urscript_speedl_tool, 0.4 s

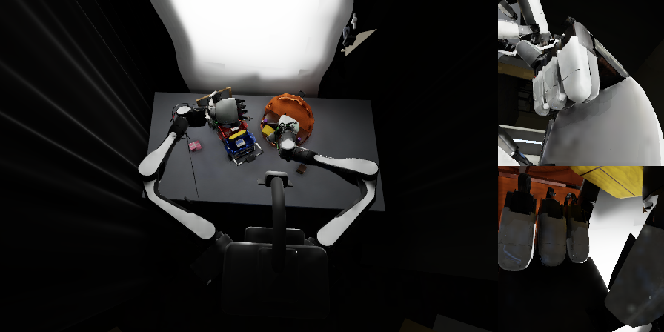R 129 1073 518, -65 71 28, -51 -14 -85, 44, tips 30 110 76, 33 40 82, 25 75 10, 40 75 -2, 55 74 -17. L -10 943 513, 57 75 -33, 81 -59 3, 32, tips 34 -102 70, 35 -44 72, 16 -73 11, 30 -72 -4, 44 -72 -18. Camera 1192, 1 95 31, 100 -2 0

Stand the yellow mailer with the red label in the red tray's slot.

speedl(in_tool([-0.138, 0.130, -0.056, -0.47, -0.53, -0.12]), a=5) # right
rq_move(183) # right
set_thumb([0.000, 0.000, 0.000]) # right
set_index([0.000, 0.000, 0.000]) # right
set_middle([0.000, 0.000, 0.000]) # right
set_ring([0.000, 0.000, 0.000]) # right
set_little([0.000, 0.000, 0.000]) # right
speedl(in_tool([-0.006, 0.013, 0.044, -0.27, -0.01, 0.20]), a=5) # left
rq_move(186) # left
set_thumb([0.000, 0.003, -0.001]) # left
set_index([0.000, -0.003, -0.001]) # left
set_middle([0.000, 0.000, 0.000]) # left
set_ring([0.000, 0.000, 0.000]) # left
set_little([0.000, 0.000, 0.000]) # left
